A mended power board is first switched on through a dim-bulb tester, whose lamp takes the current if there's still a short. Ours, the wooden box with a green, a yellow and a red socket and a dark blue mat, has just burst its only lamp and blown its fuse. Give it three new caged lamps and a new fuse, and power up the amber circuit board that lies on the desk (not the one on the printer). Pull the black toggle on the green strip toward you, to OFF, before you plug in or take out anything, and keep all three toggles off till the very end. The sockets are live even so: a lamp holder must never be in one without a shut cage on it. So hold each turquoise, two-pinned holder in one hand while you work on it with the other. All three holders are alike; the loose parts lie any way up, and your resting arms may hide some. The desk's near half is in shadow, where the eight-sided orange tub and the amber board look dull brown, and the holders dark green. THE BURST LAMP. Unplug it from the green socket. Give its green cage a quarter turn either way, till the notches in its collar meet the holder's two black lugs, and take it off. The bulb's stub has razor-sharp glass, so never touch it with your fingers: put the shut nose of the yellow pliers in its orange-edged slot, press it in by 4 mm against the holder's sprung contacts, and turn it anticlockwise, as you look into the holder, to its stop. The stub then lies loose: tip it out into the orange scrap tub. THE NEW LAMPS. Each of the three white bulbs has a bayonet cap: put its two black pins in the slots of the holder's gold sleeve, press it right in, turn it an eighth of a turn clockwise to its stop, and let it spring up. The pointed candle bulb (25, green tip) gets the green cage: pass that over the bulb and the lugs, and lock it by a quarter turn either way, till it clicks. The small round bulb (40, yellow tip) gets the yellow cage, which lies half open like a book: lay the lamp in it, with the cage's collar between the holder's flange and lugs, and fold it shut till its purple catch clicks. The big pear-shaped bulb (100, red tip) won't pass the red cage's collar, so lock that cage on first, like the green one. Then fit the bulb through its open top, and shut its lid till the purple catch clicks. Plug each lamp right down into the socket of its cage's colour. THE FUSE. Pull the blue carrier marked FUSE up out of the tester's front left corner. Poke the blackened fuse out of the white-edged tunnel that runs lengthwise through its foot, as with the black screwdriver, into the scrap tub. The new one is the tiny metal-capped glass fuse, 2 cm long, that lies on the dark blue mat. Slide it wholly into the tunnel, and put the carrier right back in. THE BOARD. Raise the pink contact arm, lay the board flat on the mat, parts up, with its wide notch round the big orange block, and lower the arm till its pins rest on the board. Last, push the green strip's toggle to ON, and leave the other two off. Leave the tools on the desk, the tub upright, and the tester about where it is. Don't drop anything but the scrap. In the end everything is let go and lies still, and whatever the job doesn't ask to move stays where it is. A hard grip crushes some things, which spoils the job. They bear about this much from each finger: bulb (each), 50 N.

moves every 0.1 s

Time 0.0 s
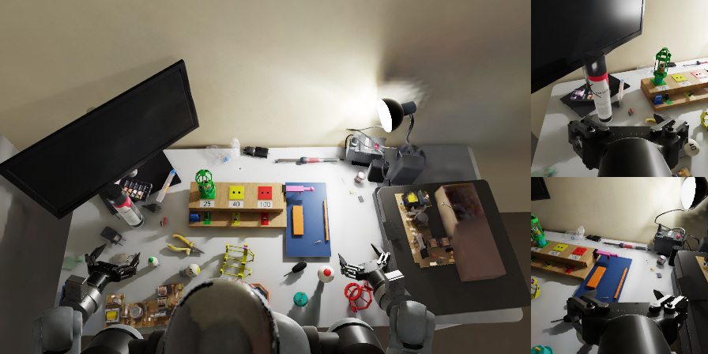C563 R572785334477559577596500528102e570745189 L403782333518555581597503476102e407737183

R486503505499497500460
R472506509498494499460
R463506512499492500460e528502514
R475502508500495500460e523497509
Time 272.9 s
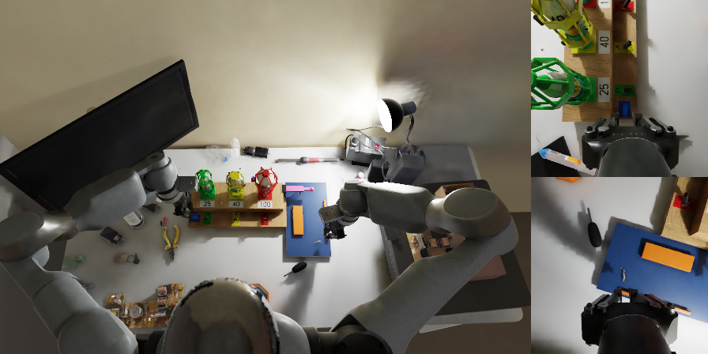C563 R558819352487599496471500596013e610677313 L446814370517598501500501400025e371712311

L503513500
L502509499
L502507500
L502507500e502496504
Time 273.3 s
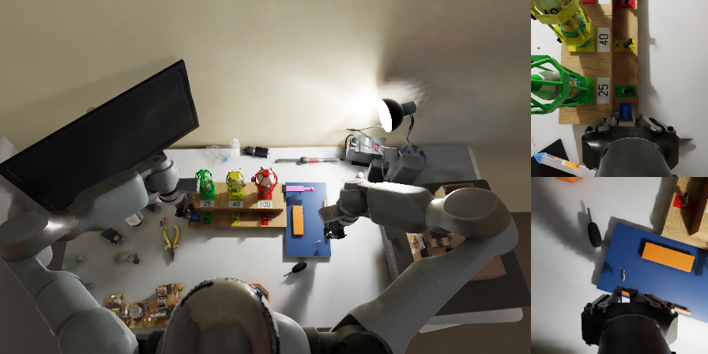C563 R558819352487599496471500596013e610677313 L446817370517598500500501400025e372714312

L502508499e503496504
L500507500
L501506501
L502505500
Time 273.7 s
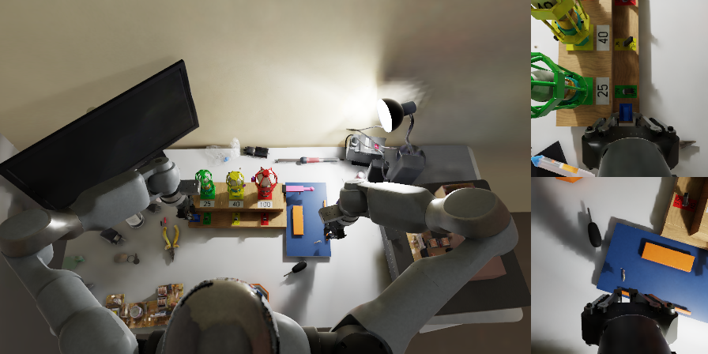C563 R558819352487599496471500596013e610677313 L446820370517599501500501400025e372713313

L502503499500500500475
L501502499500500500475
L501502499500500500485
L501501499500500500494
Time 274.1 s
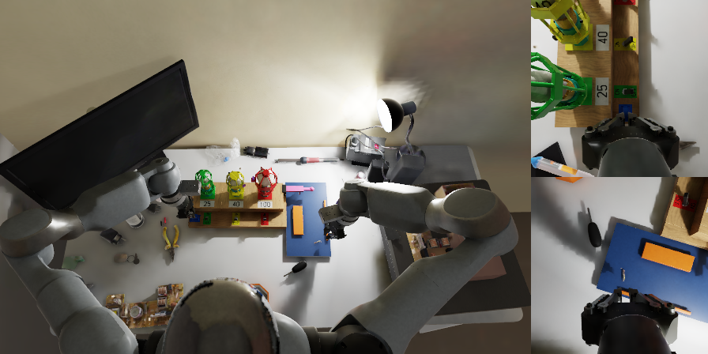C563 R558819352487599496471500596013e610677313 L447820370517599501500501400007e373713313

L501501499500500500494
L501501499500500500494
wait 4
R498501499500499500500
R497503499
R496504498
R496504498500499500500
R495504498
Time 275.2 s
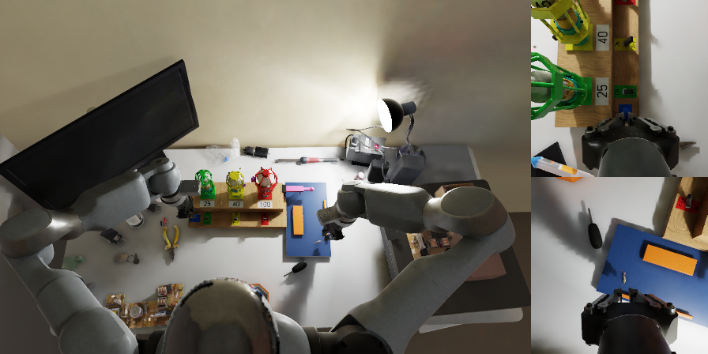C563 R557821351487599496469500595013e609678314 L447820370517599501500501400007e373713313

R496504499
R496504499
R497505499
R497505499500499500500
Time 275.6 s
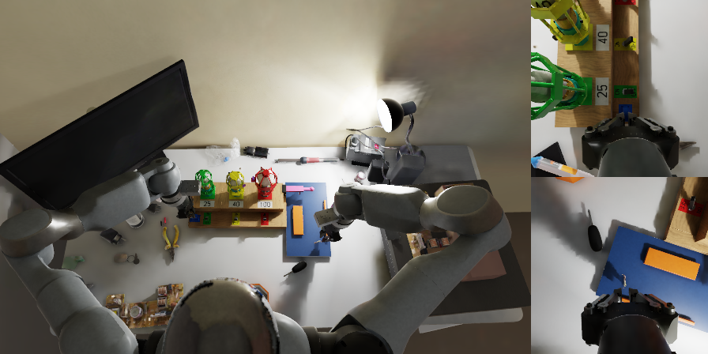C563 R555823350487599495469500595013e608679315 L447820370517599501500501400007e373713313

R497505499
R498505501
R500506502
R501504502
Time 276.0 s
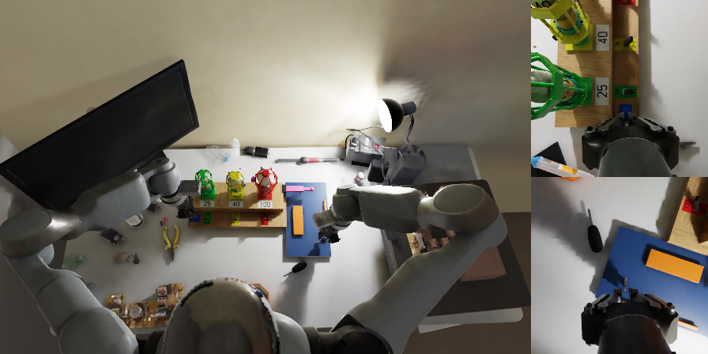C563 R554825350487599495468501595013e607680317 L447820370517599501500501400007e373713313

R501503501
R500503501
R500503501
R500503502
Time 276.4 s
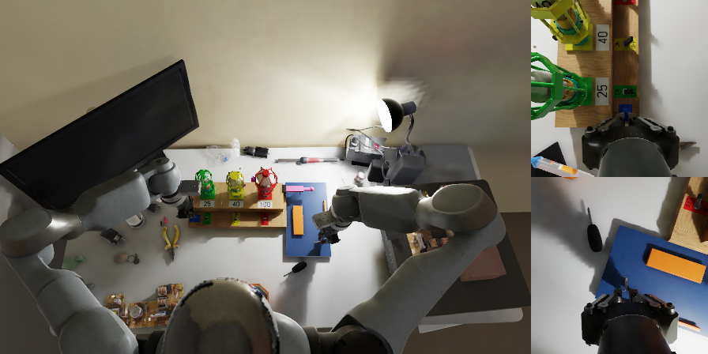C563 R554826350487599495468501595012e607681317 L447820370517599501500501400007e373713313

R500503502
R500500500
R500500500
hold
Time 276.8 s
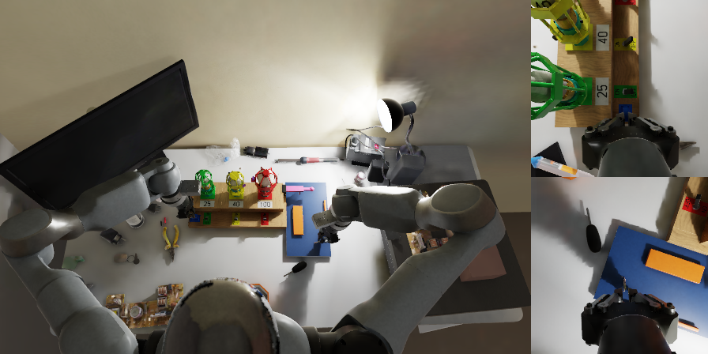C563 R554826350487599495468500595011e607681317 L447820370517599501500501400007e373713313

hold
R501500500500500500488
R501500500500500500488
R501500500500500500493
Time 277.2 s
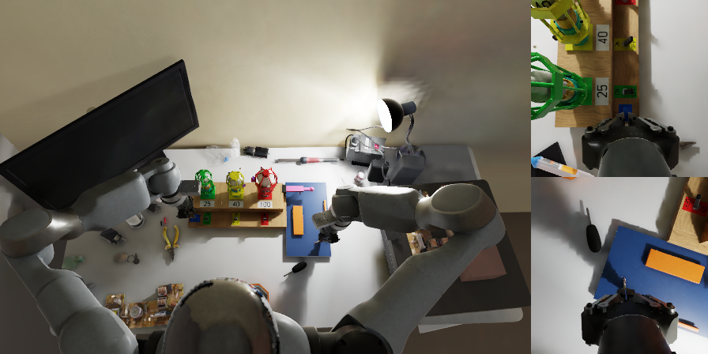C563 R554826350487599495468500595003e607681317 L447820370517599501500501400007e373713313

hold
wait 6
R500485500 L501491500
R500470500 L501481500
R494462497503497503497 L501472499
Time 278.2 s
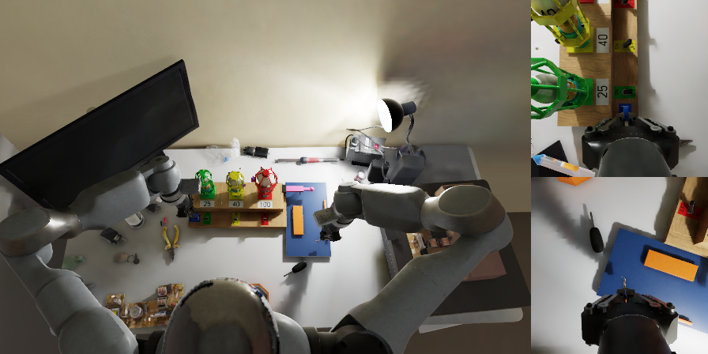C563 R554819350487599496467499594003e609677313 L447816370517599500500500400007e372710313

R490463491506495506497 L502469498500499499494
R487472483508493508497 L508472487498495496494
R485480481509492508497 L513477477496491493494
R486487481507493507497 L507484476497492495494
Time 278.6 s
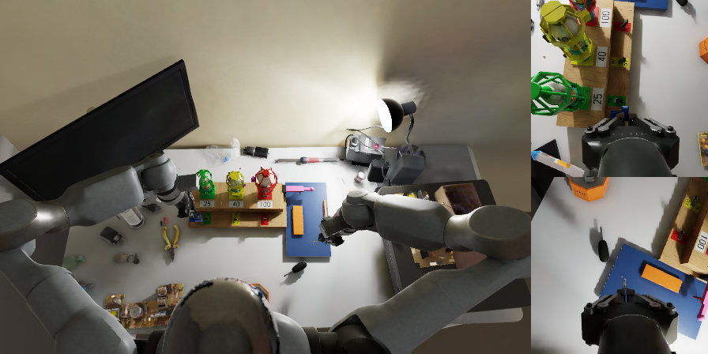C563 R550809345478597506459485590003e617673300 L451806364524597499509497400007e370697313

R486487482507493508497 L509487475497492495494e496464494
R486486483508492508497 L515487471496490493494e496469492
R487487483507493507497 L513488473496491494494
R486487484507493508497e519514462 L513488471496491494494
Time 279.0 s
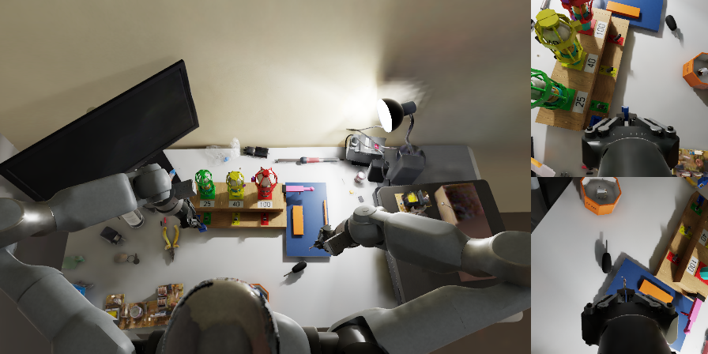C563 R545804339467593514451471582003e624675287 L456801354533594497522490403007e367687309

R485486483508493509497e521520455 L516486470496489493494e490487485
R486487484507494508497 L515487471496491493494
R484488485508494508497 L517490471496491493494
R483490486509493508497 L520491470496490492494
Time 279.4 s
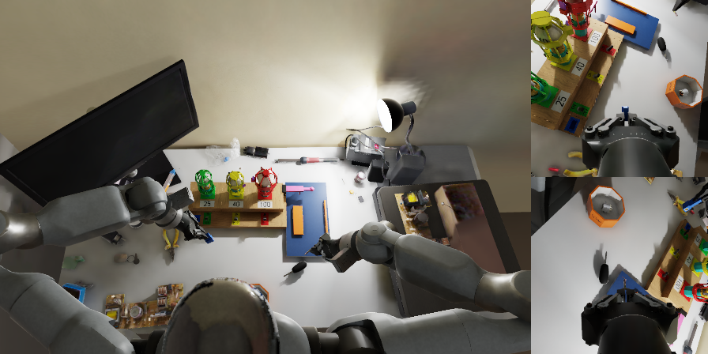C563 R540799334456587521447456572003e630685269 L462797343542591498535482408007e363685303

R483491485507493508497 L519492470496491493494
R482493487507493508497 L521494471496491493494e494498489
R479495489508494508497 L524496471496490492494e496497492
R477496490508495509497 L522499470496491493494
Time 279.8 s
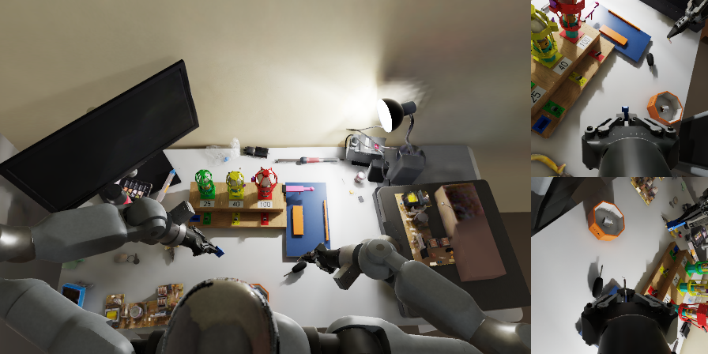C563 R533797328445580525444443561003e632704250 L471795332551586500546473415007e360687299

R478499490508494508497 L523502471496491493494
R478503491507494508497 L526505471496491493494
R477506488506493507497 L527506470495491493494e502506505
R487505493504496504497 L518503479497495495494e503500506
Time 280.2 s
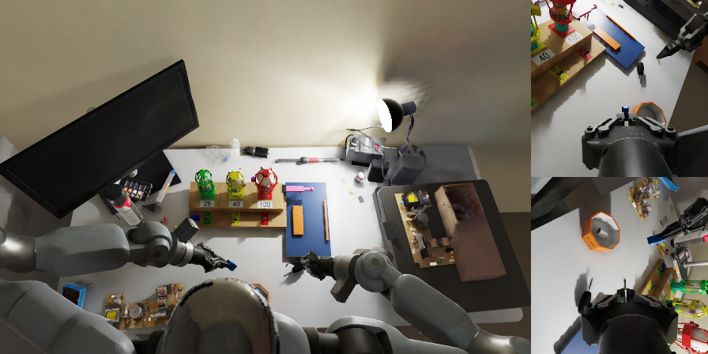C563 R524798325435571528446432549003e630711244 L480797322559581503553464424007e360691299

R486506494504496504497 L517506480497496496494
R480507494507494506497 L522509481497493494494
R475509492507494507497 L527511472496492493494
R484507495504497505497 L518508480497494496494
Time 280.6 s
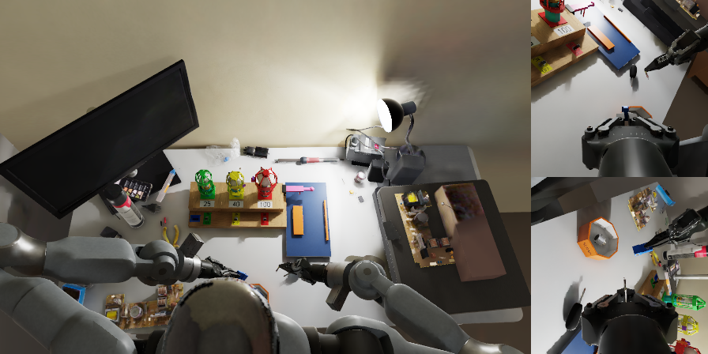C563 R516801322428564528447424538003e628719241 L488801315564577506558457431007e362695302

R484506494504496505497 L519507479496495496494
R483508493505495505497 L522508481497493495494
R481509492504496505497 L523508478497494495494e507526507
R485507495504497504497 L519506482497495495494e505524504
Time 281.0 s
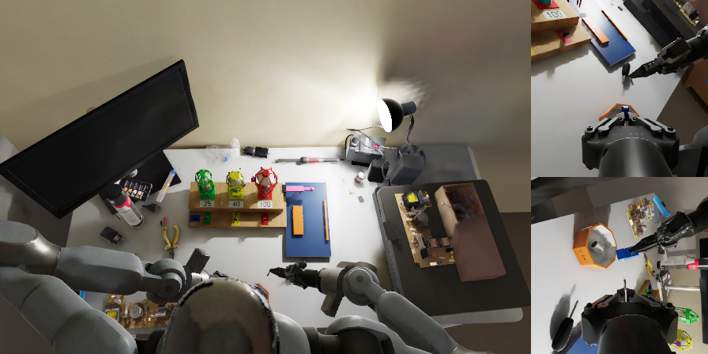C563 R509804319423557528450418529003e625727237 L495805307568573509561451438008e365703306

R491504497503498503497 L513503490498497497494
R494505494 L505501496
R495505492 L502498501
R494504491 L501498501
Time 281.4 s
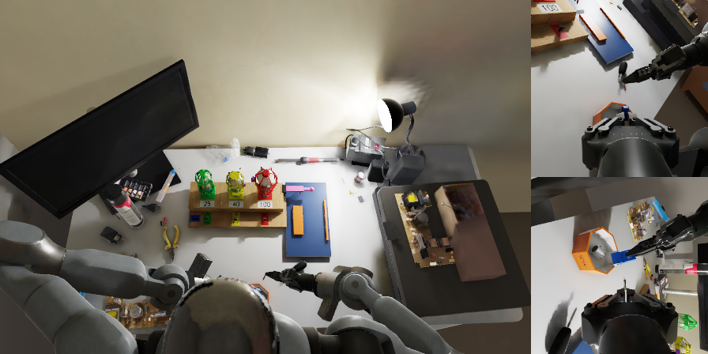C563 R507806317421555528451417527003e623730236 L497806305568573509561450439008e366706307

R495502492 L501498501
R495502494 L501498501
R496502494 L501498500
R496501495
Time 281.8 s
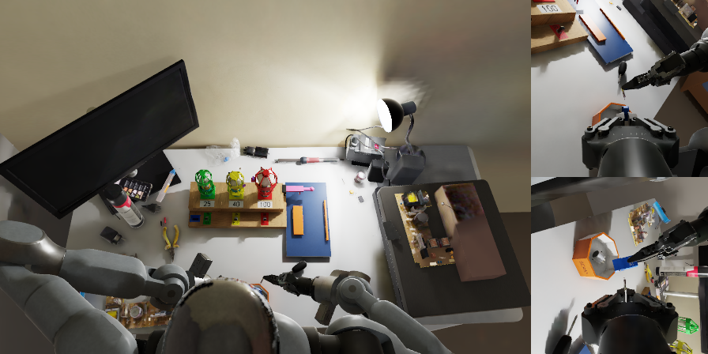C563 R505807315421555528451417527003e622730235 L497806305568572509561449439008e366706307

R496501495
R496502495
R498501497
hold
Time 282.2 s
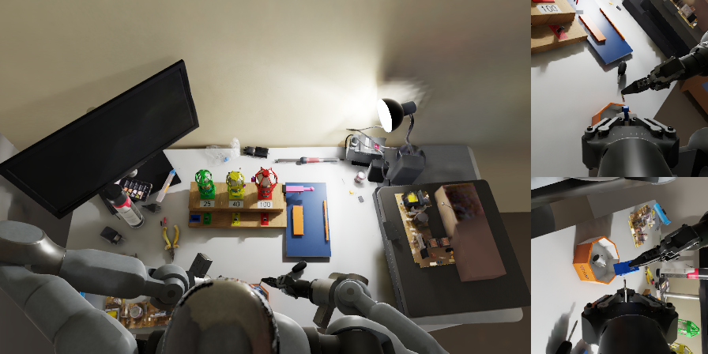C563 R504807313421555527451417527003e622731234 L498806305569572509561449439008e366706307

hold
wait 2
R501503497500501500497
R501506495501502499497
R500506494
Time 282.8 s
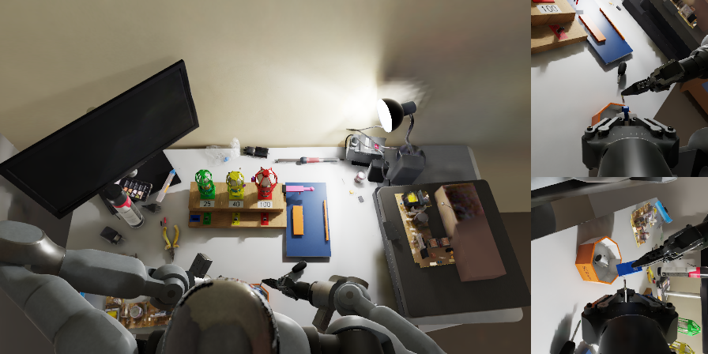C563 R504808312422556529451417527003e622730233 L498806305569572509561449439008e366706307

R497502494
R497501495
R497501495
R497503496
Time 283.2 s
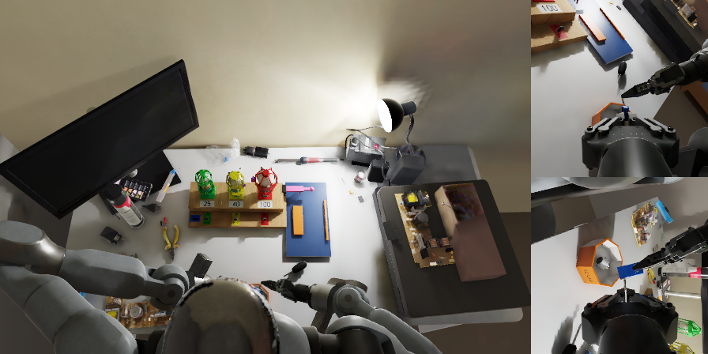C563 R504809312423556530451417527003e621730232 L497806305568572509561449440008e366706307

R497504497
R498505497
R499505497
R499503495
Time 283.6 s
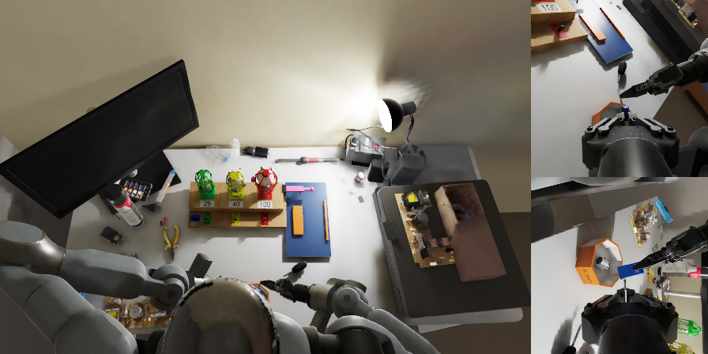C563 R503810312422555531452417527003e621732231 L497806305568572509561449440008e366706307

R498501493
R498501493
R499502494
R499502494
R499502494
R499502494
R499502494
R499502494
R499502494
R499501493504500498497
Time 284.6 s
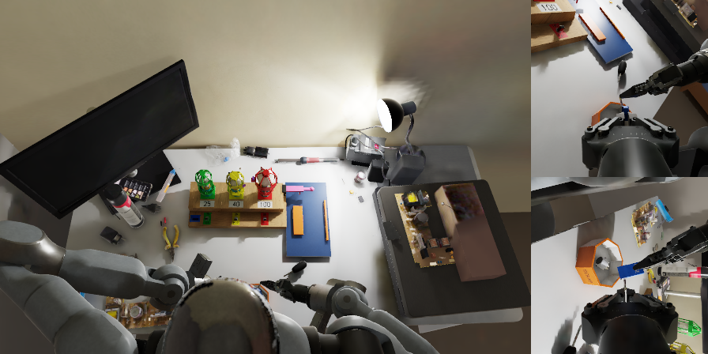C563 R503810312423555532451417525003e621731231 L497806305568572509561449440007e366706307

R498500493509502495497
R497499491511503493497
R497498491512502493497
R497498491512502494497
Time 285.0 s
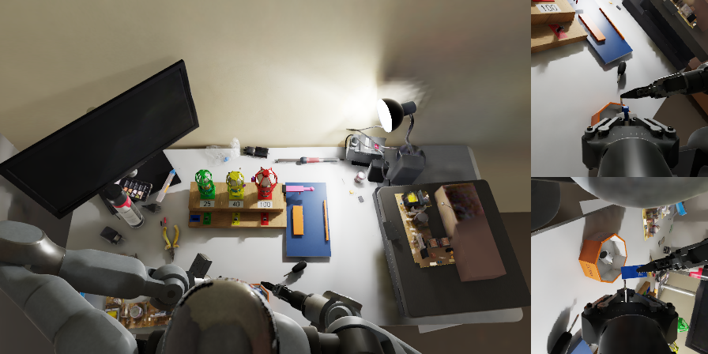C563 R504809312431556546442419512003e620729226 L498805305569572509561449440007e366706307

R496498492512503494497
R496499492506502497497
R496500492
R496501493
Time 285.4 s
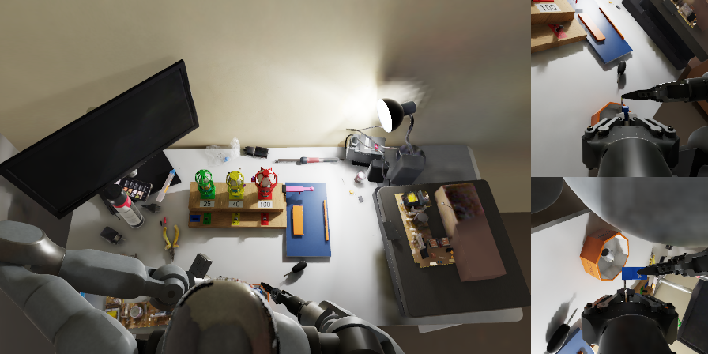C563 R504809311435555553439421507003e619729223 L498806305569572508561449439007e366706307

R496501493
R497501493
R497501494
R496501494
R496501494
R498500497
R500499499
hold
R501499501
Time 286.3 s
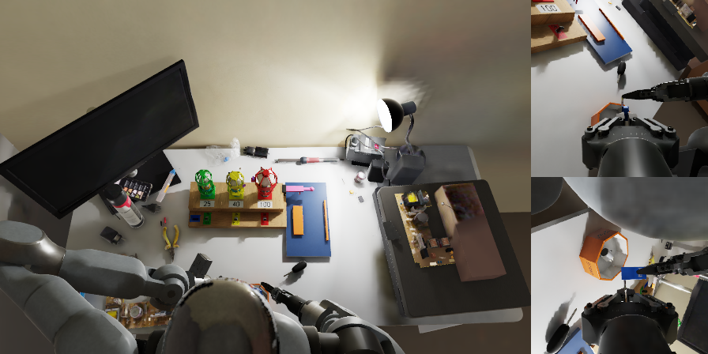C563 R504808311435555552439421507003e619729224 L498805305569572509561449439007e366706307

R502498502
R502498504
R502499503495498502497
R501500502489497505497 L499501499
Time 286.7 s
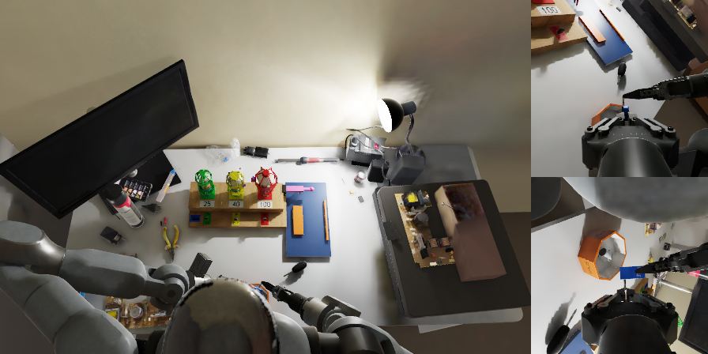C563 R504807312432556548442419511003e620728226 L498805306569572509561449439007e366706307

R502501503487496506497
R503502504487496507497
R504502505488496506497
R504503505488496506497
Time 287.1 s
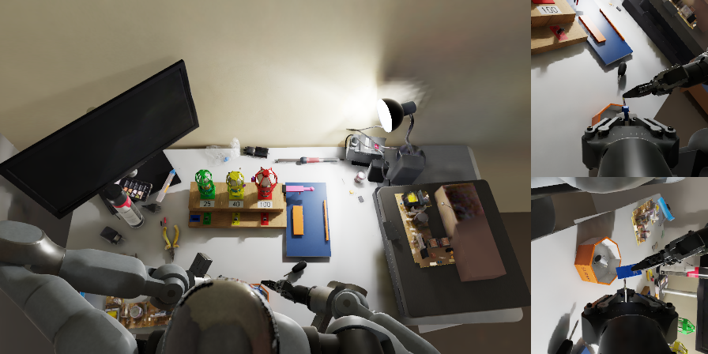C563 R504807312424555534450417523003e622728231 L498805306569572509561449439007e366706307

R504502505493498503497
R504503505
R501501501
hold
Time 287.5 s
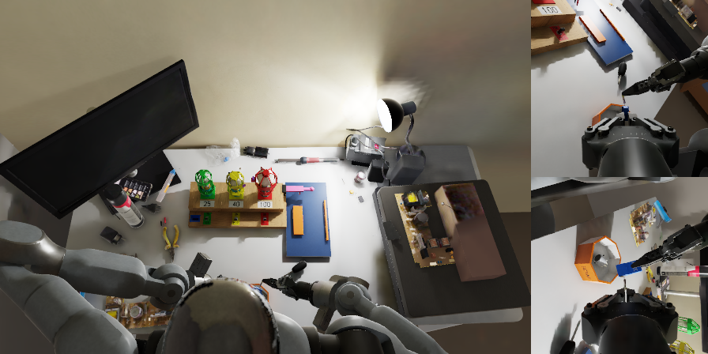C563 R505808313422555530452417527003e622730233 L498805306569572509561449439007e366706307

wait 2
R501500498498499501497
R501499496497497502497
R501501497498498501497
R500502498
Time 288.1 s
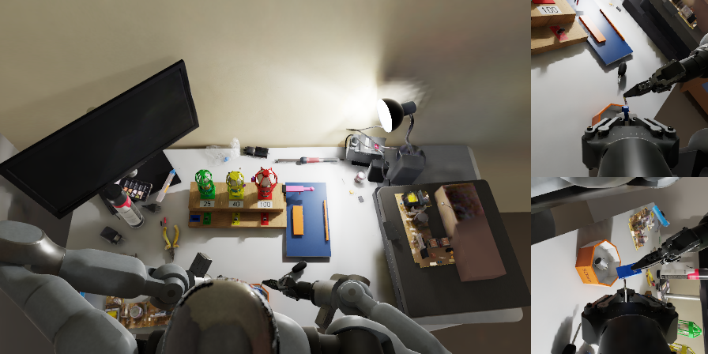C563 R504808312420555526452417528003e623729234 L498805306569572509561449439007e366706307

R498502496
R498502496
R498503497
R498504498
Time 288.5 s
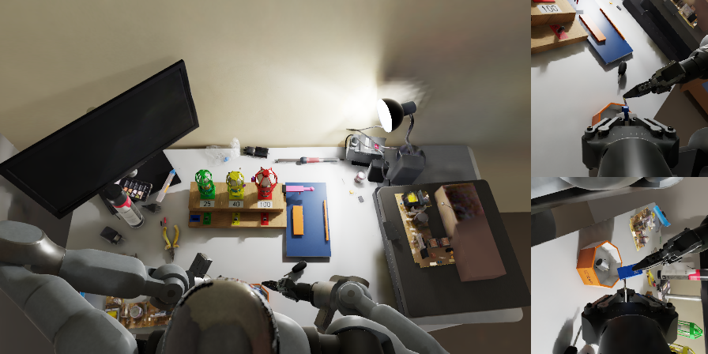C563 R504809311421555526452417528003e622730234 L497806305568572509561449440007e366706307

R498504499
R499504499
R499501498
R499499497
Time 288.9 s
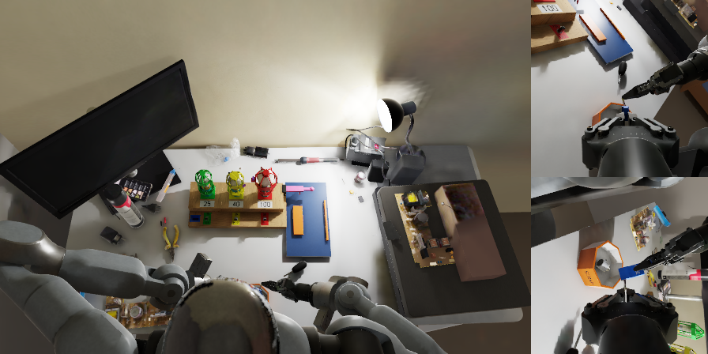C563 R504809311420555526452417529003e622731233 L497806305568572509561449440007e366706307

R499499497
R499499498
hold
hold
R499499498505501497497
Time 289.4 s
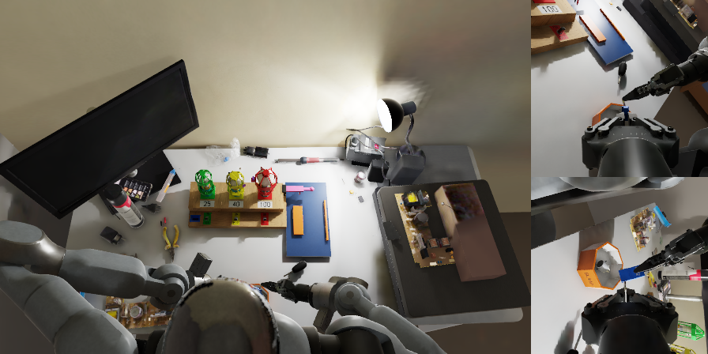C563 R504809310421555527452417528003e622730233 L497806306568572509561449439007e366706307

R499499498511502495497
R499498496513503494497
R499498495513503493497
R498497494513503493497
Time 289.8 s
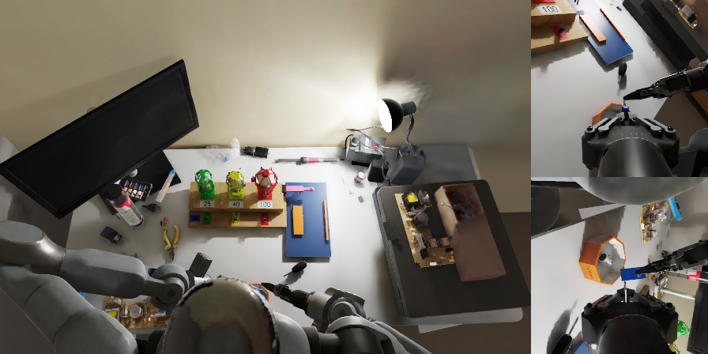C563 R504808311428556541444418513003e622728229 L497806306569572509561449439007e366706307

R498497494513504493497
R498499495506502496497
R498500495
hold
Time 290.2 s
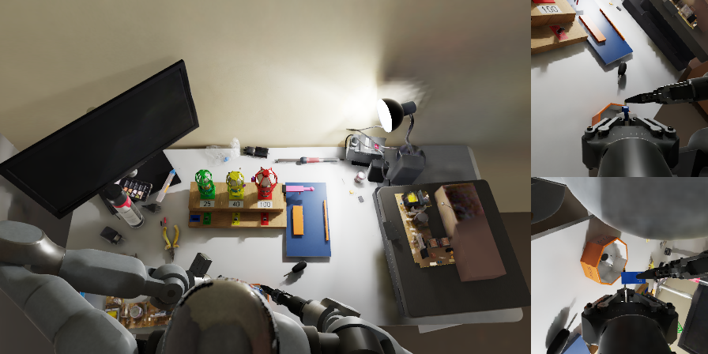C563 R503808309432556547440421508003e621727225 L498805306569572509561449439007e366706307

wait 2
R499500499
R498501498
R497501496
R496502495
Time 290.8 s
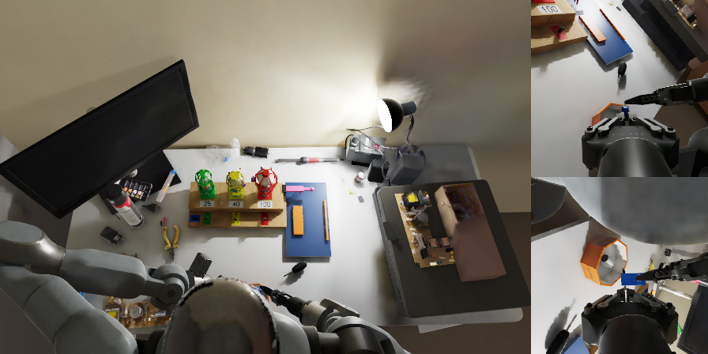C563 R503808308432556547439421507003e620727225 L498805306569572509561449439007e366706307

R498501497
R499501498
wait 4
R499500499500500500514
R499500499500500500512
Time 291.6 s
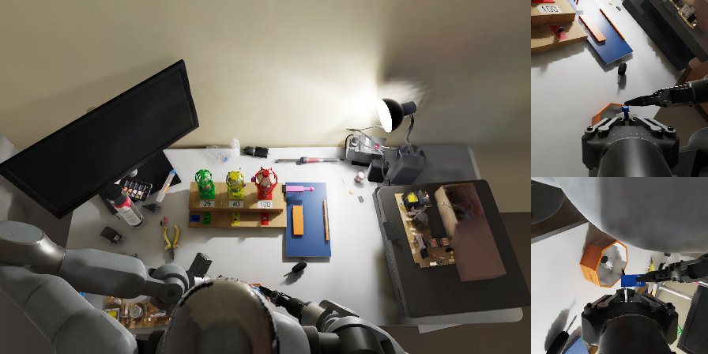C563 R503809308432556548440421508004e620728225 L498805306569572509561449439007e366706307

R500500499500500500509
hold
hold
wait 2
R502499503499499500500
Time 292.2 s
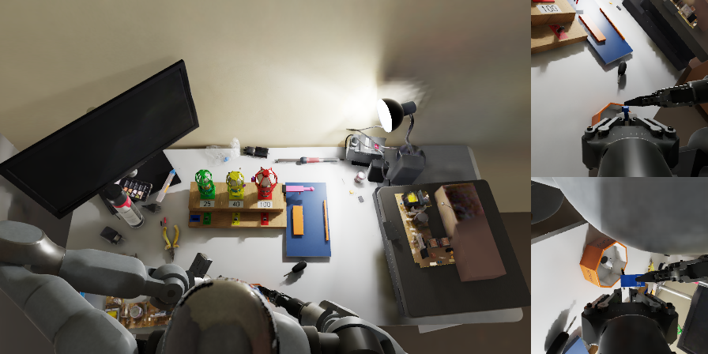C563 R502809308432556547440421508013e620727225 L497806305569572509561449439007e366706307

R504498507498497500500
R506496511498496500500
R507495514499497500500
R506497512
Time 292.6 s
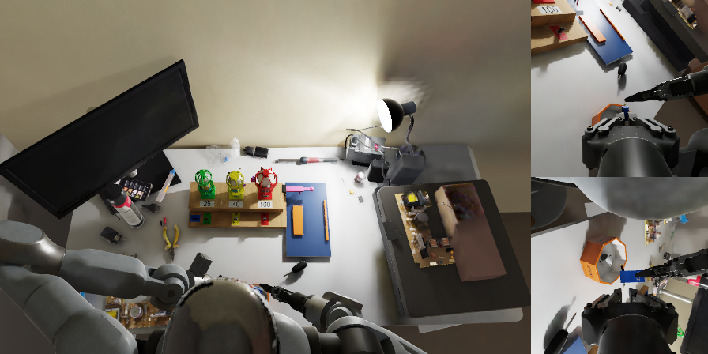C563 R504808310430557542440420508013e622726229 L498805306569572509561449440007e366706307

R504498508
R502499504501500500486
R501499504501500500486
R501500504501500500492
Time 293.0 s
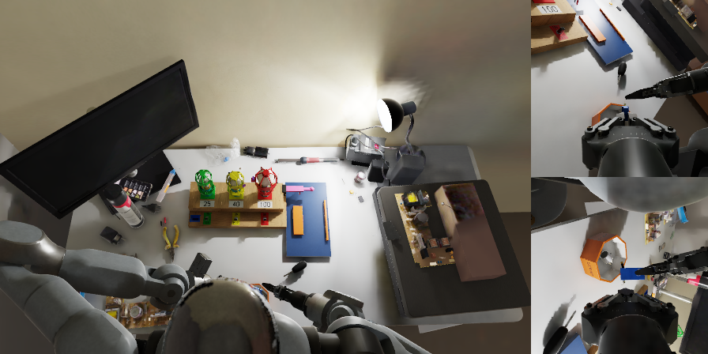C563 R504807311429557542440420508000e623726229 L498805306569572509561449440007e366706307

R501499504
R501499502
hold
R498501498
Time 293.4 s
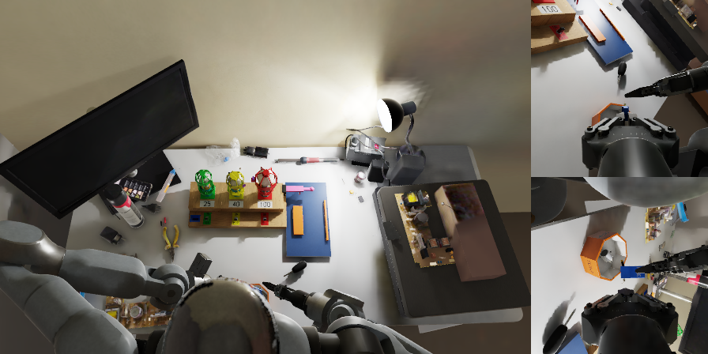C563 R505807311429557542440420507000e623726230 L498805306569572509561449440007e366706307

R496503494
R495503492
R496503492
R496503493
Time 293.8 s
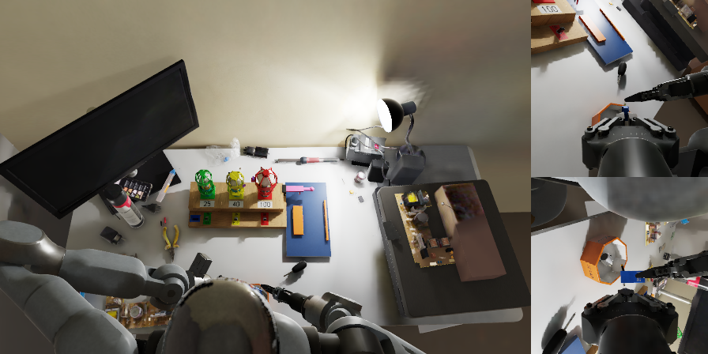C563 R503808309430557543440420506000e622727228 L498805306569572509561449440007e366706307

R496503493
R496503493
R497503493
R498502495
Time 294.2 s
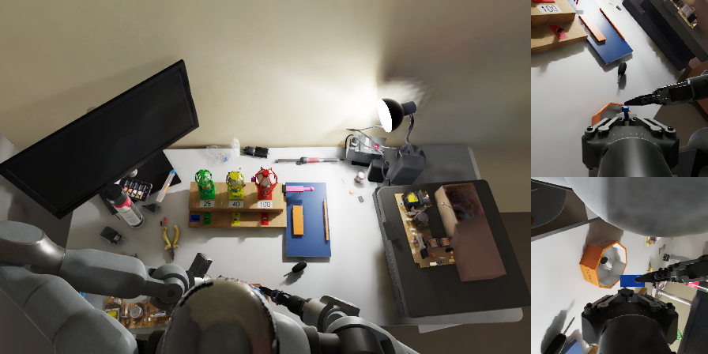C563 R502809308430557543440420506000e621728227 L498806305569572509561449439007e366706307

R498502496
R498502496
R498502496
R499501496
R499501496
R499501497
R499501497
R499501497
R505497502 L492492510504503502494
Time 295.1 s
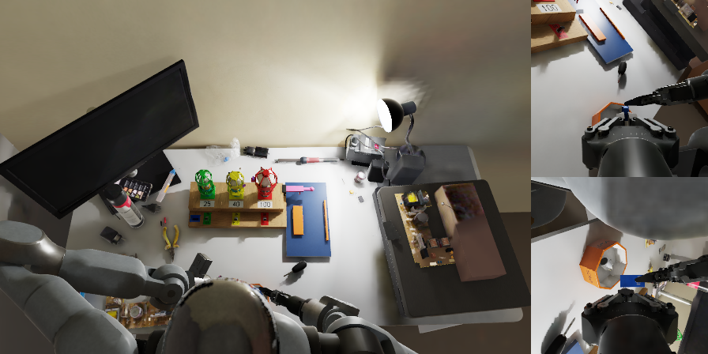C563 R502809308430557543440420507000e621727228 L497805305568573508561450439007e365705306

R511493507499500500500 L483485520508506505494
R515491511 L480482526510507505494
R516491520497503499540 L481482521508508505494
R517493527494506500540 L479483521508507506494
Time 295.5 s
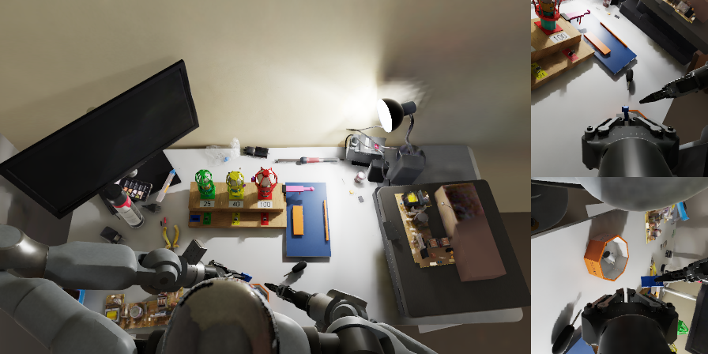C563 R507807311431559541441421514015e624723231 L489798316564576512557463427007e361696301

R516493531494506500533 L480483521508507506494e490487482
R516496532493507499514 L480484521508507506494e491489483
R517498534492508499500 L479484524509507507494
R515497533493507499500 L480486522508507506494
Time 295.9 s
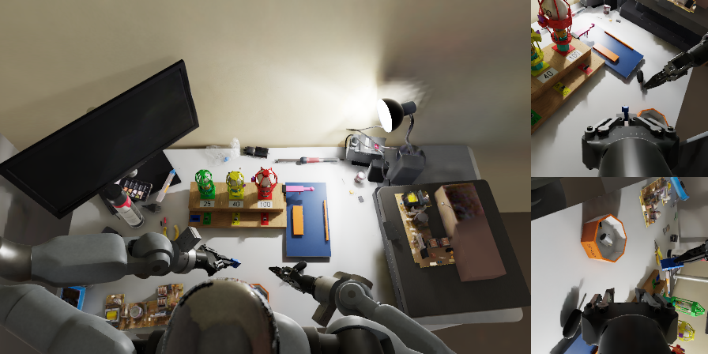C563 R513806321435565539443424531038e624726235 L481792325558580515551478417007e358691295

R516498535492508499500 L480489523508507506494
R517498537491509500500 L476492526509507507494
R515497534493508500500 L479494523508506506494
R516497534493508499500 L478499523508506506494e500486497
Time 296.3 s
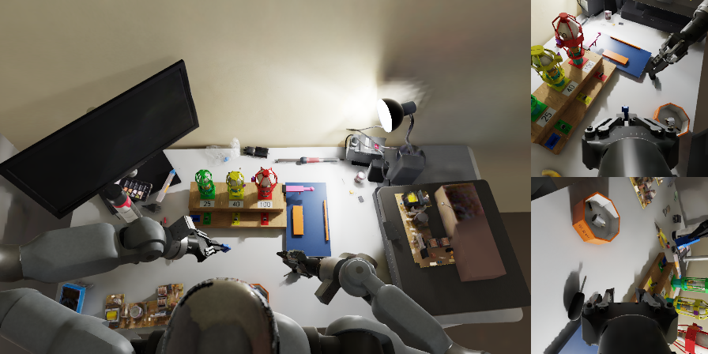C563 R519807332439570536447430547038e622733239 L474788335554582520543493410007e356687291

R516498536491509500500 L475503524508508507494e502484499
R514498533493507500500e491522516 L478504521507506507494
R515498532492508499500 L479507521507505507494
R515498533490509500500 L477511521508508507494
